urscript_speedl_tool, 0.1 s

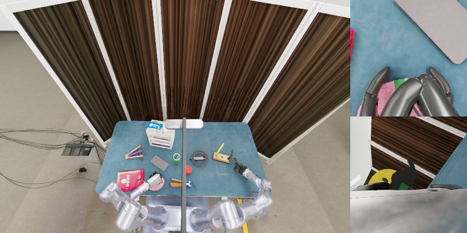R 500 1195 483, -41 -31 86, 25 86 43, 61, tips -17 89 126, -32 134 145, -31 74 86, -43 74 67, -58 71 57. L -165 1278 381, -11 86 49, 97 0 23, 58, tips 24 88 128, 45 133 145, 34 77 77, 47 83 63, 62 81 51. Camera 1289, 0 79 62, 100 0 0

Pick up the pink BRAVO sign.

speedl(in_tool([0.000, 0.000, 0.000, 0.00, 0.00, 0.00]), a=5) # right
rq_move(78) # right
set_thumb([0.000, 0.000, 0.000]) # right
set_index([0.000, 0.000, 0.000]) # right
set_middle([0.000, 0.000, 0.000]) # right
set_ring([0.000, 0.000, 0.000]) # right
set_little([0.000, 0.000, 0.000]) # right
speedl(in_tool([-0.054, 0.001, -0.033, 0.00, 0.00, 0.00]), a=5) # left
rq_move(81) # left
set_thumb([0.000, 0.000, 0.000]) # left
set_index([0.000, 0.000, 0.000]) # left
set_middle([0.000, 0.000, 0.000]) # left
set_ring([0.000, 0.000, 0.000]) # left
set_little([0.000, 0.000, 0.000]) # left
